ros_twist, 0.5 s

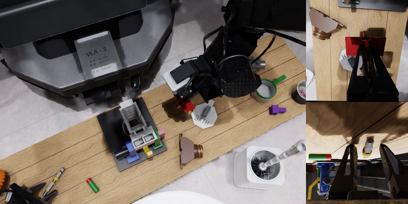R 291 -228 155, -39 51 -77, -80 -60 1, 29. L 223 159 288, 11 -44 -89, -99 -16 -4, 3. Camera 427 4 912, -33 12 -94, 34 94 0

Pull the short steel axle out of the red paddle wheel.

right_twist: {linear: {x: 0.021, y: -0.023, z: 0.078}, angular: {x: 0.00, y: -0.01, z: 0.00}}
right_gripper: {position: 0.030}
left_twist: {linear: {x: 0.000, y: 0.000, z: 0.000}, angular: {x: 0.00, y: 0.00, z: 0.00}}
left_gripper: {position: 0.000}
